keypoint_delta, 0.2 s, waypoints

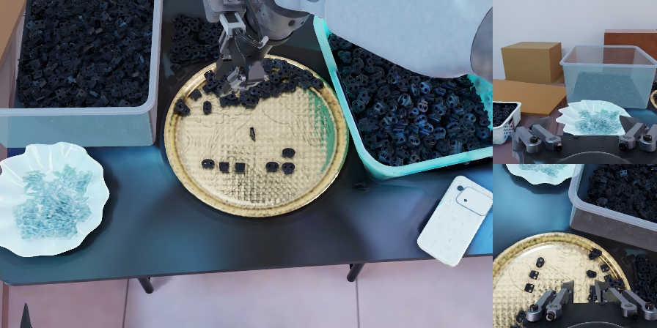R -37 782 498, -35 93 8, -25 -17 95, 28. L -318 771 160, -12 25 96, 99 -2 13, 90. Camera 915, 0 90 43, 100 0 0

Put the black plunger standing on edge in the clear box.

R547573515523497457509511463
